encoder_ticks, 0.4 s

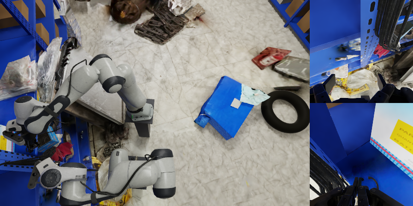R joints 53 0 -20 -117 39 142 -63, 524 175 378, 21 60 -78, 94 -33 0, 4. L joints 4 -64 5 -162 1 124 7, 345 299 380, 45 -1 -89, 0 -100 2, 87. Camera -212 270 1443, 3 -39 -92, -100 -8 0
2654,2048,1818,719,2488,3666,1329,4,2099,1323,2109,201,2057,3462,2130,87

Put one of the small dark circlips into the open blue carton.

2654,2032,1820,724,2453,3654,1365,0,2099,1323,2109,201,2057,3462,2130,87
